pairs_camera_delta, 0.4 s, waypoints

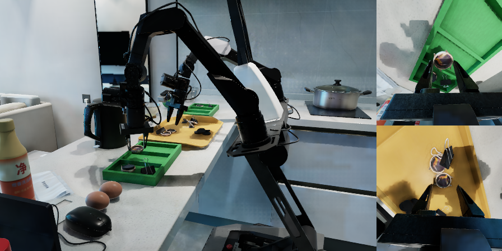R -69 -21 1258, -26 97 5, -66 -21 72, 54. L -171 72 922, -5 90 43, 95 -8 29, 43. Camera 389, 0 -96 -28

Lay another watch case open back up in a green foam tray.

R: position x=-1 y=+14 z=+3 rotation rx=-1.0 ry=+0.2 rz=+0.7 grip=+1 | L: position x=+2 y=+12 z=+5 rotation rx=+0.0 ry=+0.3 rz=-0.9 grip=-10
